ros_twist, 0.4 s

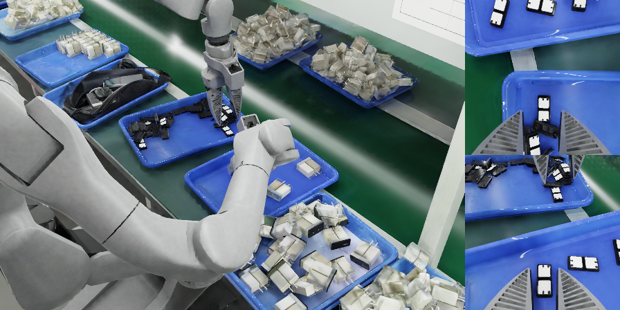R 538 -44 24, 23 61 -76, 93 -36 0, 33. L 633 120 61, 8 -2 -100, -97 22 -8, 47. Camera -121 -813 910, 49 59 -64, 77 -64 -1

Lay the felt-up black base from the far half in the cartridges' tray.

right_twist: {linear: {x: -0.005, y: -0.009, z: 0.033}, angular: {x: -0.02, y: -0.01, z: 0.00}}
right_gripper: {position: 0.061}
left_twist: {linear: {x: -0.001, y: 0.001, z: -0.028}, angular: {x: 0.00, y: 0.00, z: 0.00}}
left_gripper: {position: 0.030}
